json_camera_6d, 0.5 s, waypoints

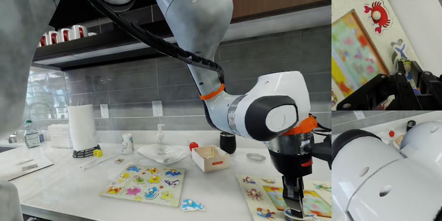R 331 248 340, 24 96 12, -70 26 -67, 13. Camera 352, -7 -99 -11
{"arm": {"position": [0.331, 0.248, 0.340], "rotation": [0.674, -0.078, -0.734, -0.698, 0.259, -0.668], "gripper": 0.013}}

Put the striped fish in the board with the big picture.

{"arm": {"position": [0.337, 0.258, 0.345], "rotation": [0.688, -0.090, -0.720, -0.677, 0.277, -0.682], "gripper": 0.000}}
